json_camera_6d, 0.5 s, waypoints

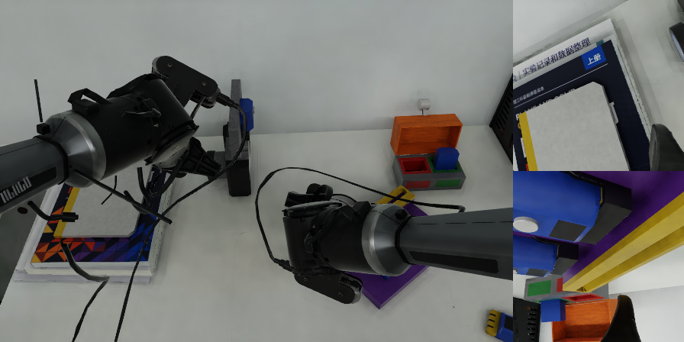R 131 58 623, 34 -3 94, -90 -31 31, 57. L -119 -25 606, -12 11 99, 88 47 5, 20. Camera 581, -4 -67 -74
{"right": {"position": [0.131, 0.058, 0.623], "rotation": [-0.285, 0.949, 0.136, -0.896, -0.314, 0.314], "gripper": 0.057}, "left": {"position": [-0.119, -0.025, 0.606], "rotation": [0.460, -0.875, 0.148, 0.880, 0.472, 0.052], "gripper": 0.020}}

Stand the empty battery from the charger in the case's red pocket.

{"right": {"position": [0.202, 0.089, 0.599], "rotation": [-0.464, 0.877, 0.123, -0.751, -0.464, 0.470], "gripper": 0.057}, "left": {"position": [-0.143, -0.023, 0.623], "rotation": [0.626, -0.745, 0.229, 0.769, 0.638, -0.027], "gripper": 0.012}}
